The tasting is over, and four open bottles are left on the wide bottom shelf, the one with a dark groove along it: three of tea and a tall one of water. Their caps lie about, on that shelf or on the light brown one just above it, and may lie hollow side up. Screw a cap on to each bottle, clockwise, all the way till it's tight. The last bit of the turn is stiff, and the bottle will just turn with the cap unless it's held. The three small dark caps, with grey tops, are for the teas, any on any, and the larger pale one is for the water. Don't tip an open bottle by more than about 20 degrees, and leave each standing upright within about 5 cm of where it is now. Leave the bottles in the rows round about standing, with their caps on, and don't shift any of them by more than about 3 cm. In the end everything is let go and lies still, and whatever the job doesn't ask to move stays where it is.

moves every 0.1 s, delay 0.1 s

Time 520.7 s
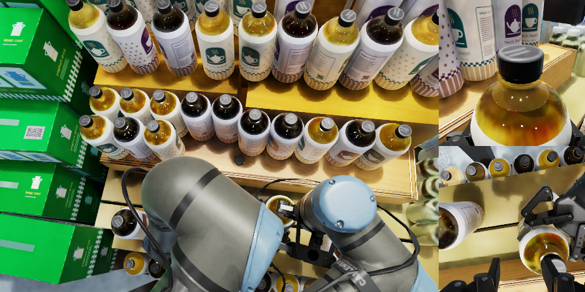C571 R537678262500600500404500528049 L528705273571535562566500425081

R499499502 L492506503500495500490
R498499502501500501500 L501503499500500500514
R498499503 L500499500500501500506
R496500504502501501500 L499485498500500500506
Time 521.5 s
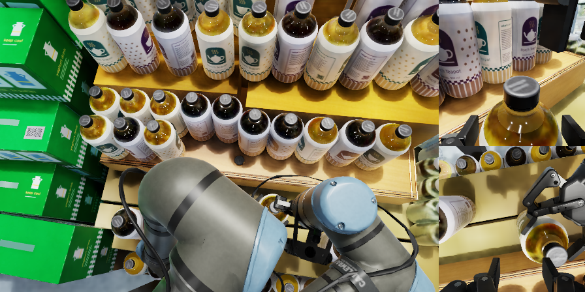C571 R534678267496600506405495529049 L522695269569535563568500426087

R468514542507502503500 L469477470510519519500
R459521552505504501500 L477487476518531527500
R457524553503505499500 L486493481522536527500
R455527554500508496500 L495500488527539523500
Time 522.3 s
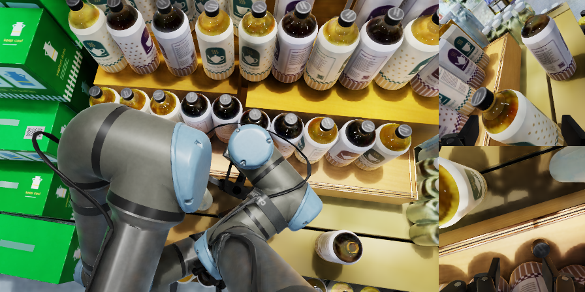C571 R505694302504599514410498543049 L513690256584548526487563424087

R482511519500504497500 L501501496513514502500
R492505507 L500500499506505501500
R496503503
hold
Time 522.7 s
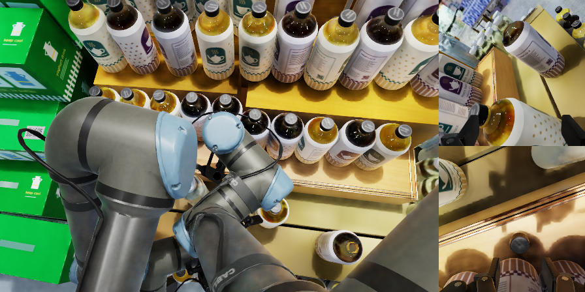C571 R500696306507599514411500547049 L513690255586547521477571434087

hold
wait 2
R500505500 L501500499501501500500
R500509501 L502501498502502499500
R500521503 L503501496504505499500
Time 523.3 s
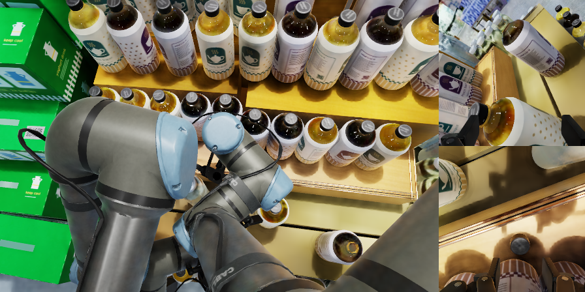C571 R500698306507599513411500546049 L514690255586547521477572435087

R501529505 L504502495507507499500
R502531504 L505501495508508499500
R502525503 L505502495507507498500
R501518501 L504501496505506498500
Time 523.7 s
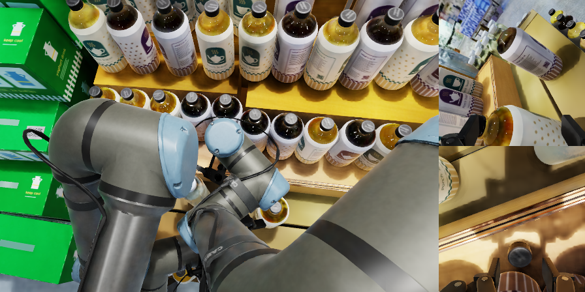C571 R500708308507599513411500546049 L515691253588544517472578444087

R501514501 L503502497505505499500
R501509501 L502501499504503499500
R501506501 L501501499502502499500
R500503500500500500460
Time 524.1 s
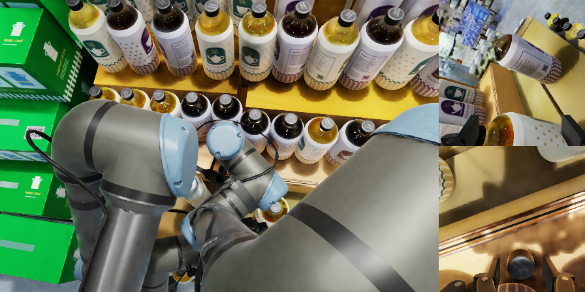C571 R501712308507599513411500546049 L516691252590541514471581449087

R500502500500500500460
R500501500500500500460
R500500500500500500468
R500496500500500500470 L502500500498499500500
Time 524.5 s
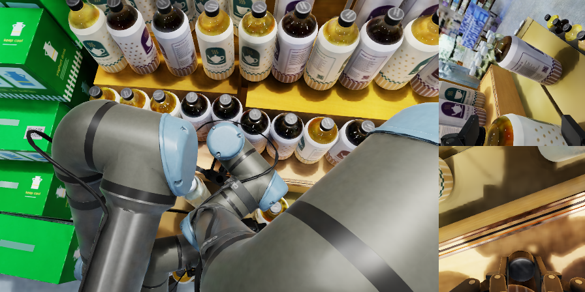C571 R501712308507599513411500546030 L516691252590541514471581449087

R500491500500500500470 L504499499496499500500
R503478495499498500470 L510496496487498498500
R506469489498496500490 L514493495481496497500
R519460474493485503490 L521491493472493496500
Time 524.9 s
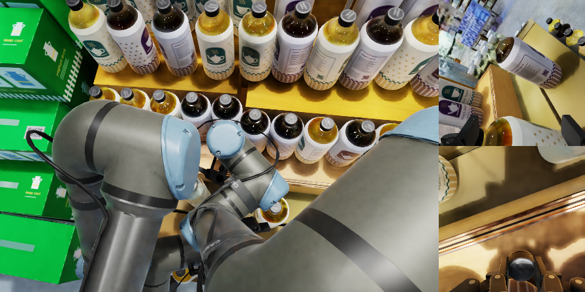C571 R502705305507599511409501542030 L520690250591541510475571434087

R531458463489475505490 L525490492468491497500
R544458457486461509490 L530491492467490499500
R548461459486454511490 L532492493471489500500
R551464462489446514490 L536496495477489501500
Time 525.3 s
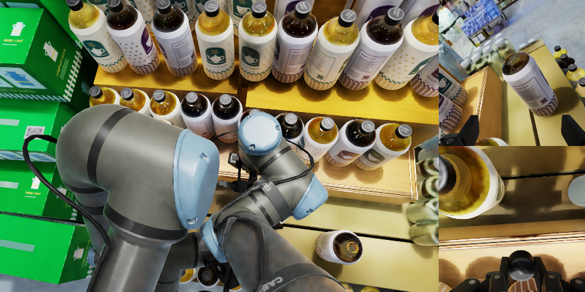C571 R515692292496600497400496503030 L529687248590543505485543411087

R549466464492445516490 L538498495480489501500
R532479477496463511490 L525499497489494500500
R531480478500462511490 L526501497490492499500
R535479474502456513490 L531504497490489499500
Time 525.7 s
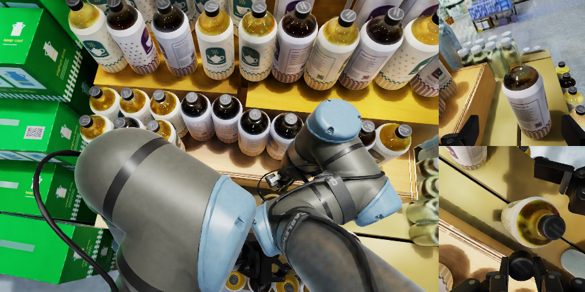C571 R529683282486598484415480452030 L539687247590544507495526404087

R546471466505441518490 L543507495486483497500
R543473468507442517490 L543507495487482494500
R528482479506462511490 L528505496492488495500
R524486482506468508490 L524505496493490494500
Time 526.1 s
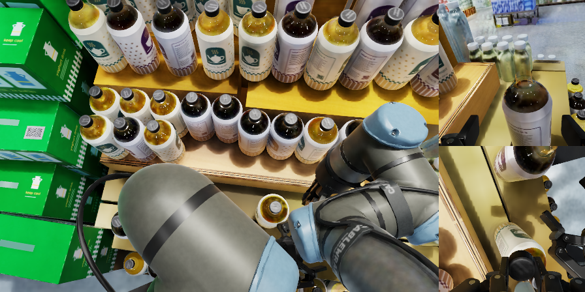C571 R544674272479595479471473408030 L554689245589541519516510402087

R523486482507468508490 L523506496493489493500
R523486482507468508490 L525506495493488492500
R515490488505478506490 L516504496495492494500
R506496494502491502490 L506501498498497497500
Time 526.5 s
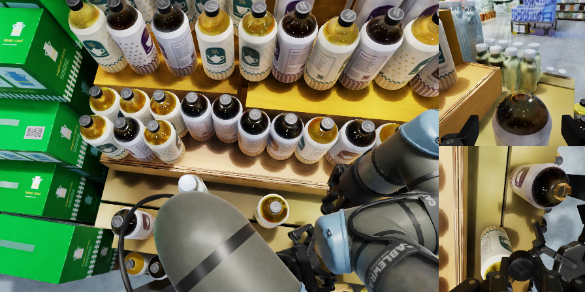C571 R551670266478595478505479402030 L561691245589535527529501404087

R503498497501496501490 L502500498
L500500499
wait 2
R503498497502495501490 L503502500
R506496495503489501490 L505503501
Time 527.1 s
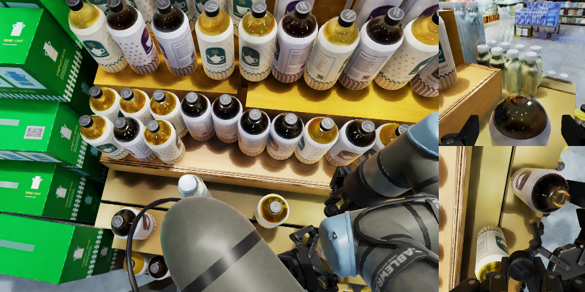C571 R552669265478595478510480403030 L562691244590534528530500404087

R515491488507474502490 L512507503
R521488482509463502490 L516511505
R526485477511453503490 L521513506
R526485477511450502490 L521514506
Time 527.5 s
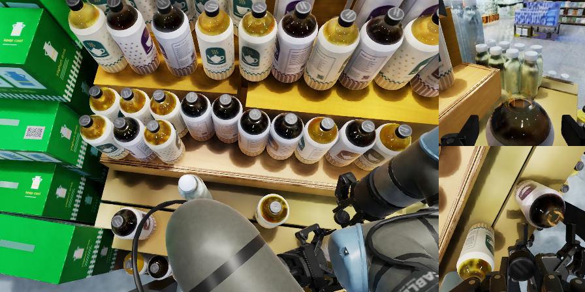C571 R558665260484597480550490414030 L567695246590534528529500404087

R521487482509460502490 L515515503
R514491488506472501490 L508517502
R510494491503481500490 L502518501
R510495491503481500490 L502518501
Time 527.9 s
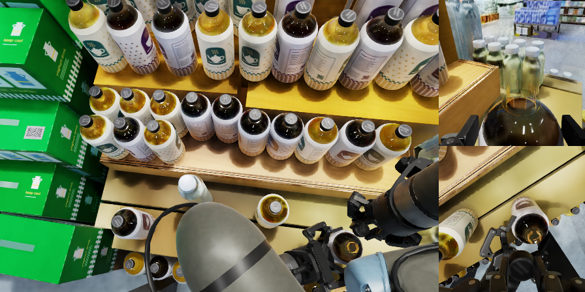C571 R564662254491598483581498442030 L572700247590534528529500404087

R509495492503483500490 L502516500
R507496494503486500490 L502513500
R505497495502490500490 L501510500
R504498496501492500490 L500508500
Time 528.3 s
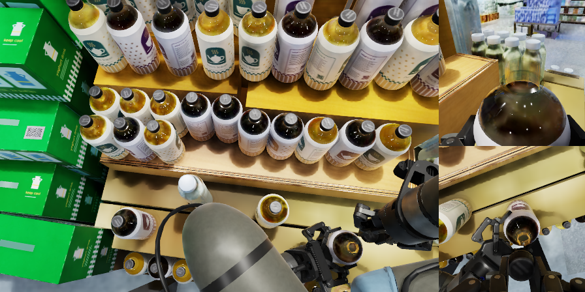C571 R567660252494599485591500458030 L572705247590535528529500404087

R502499498500496500490 L500505500500500500460
L501502500500500500460
L501501500500500500460
L500501500500499500460
